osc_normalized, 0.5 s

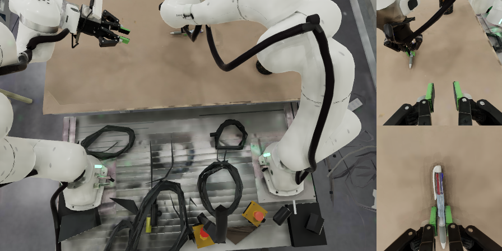R 551 -52 17, 0 -13 -99, -100 0 0, 10. L 434 172 166, -4 -83 -56, -100 4 0, 29. Camera -153 -11 971, 28 -2 -96, -7 -100 0

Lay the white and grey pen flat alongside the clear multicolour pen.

[-0.001, 0.002, -0.005, 0.002, 0.006, 0.005, 0.30, 0.000, 0.000, 0.000, 0.000, 0.000, 0.000, 0.30]
